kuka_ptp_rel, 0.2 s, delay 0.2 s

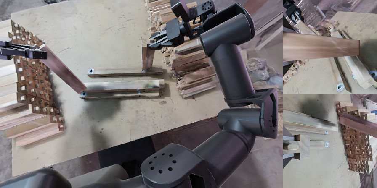R joints -26 -67 6 -96 -33 28 82, 457 -342 281, 19 79 -59, 97 -24 0, 22. L joints 63 139 73 -81 -70 -56 38, 486 67 335, -3 -80 -60, 75 38 -55, 45. Camera 149 -201 725, 24 -8 -97, -27 -96 1

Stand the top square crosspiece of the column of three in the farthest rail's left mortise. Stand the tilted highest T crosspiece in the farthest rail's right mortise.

R: GRIP(0.0)
L: PTP_REL {A1 0.82, A2 1.71, A3 -0.24, A4 0.42, A5 -6.33, A6 4.64, A7 4.55}
L: GRIP(0.0)
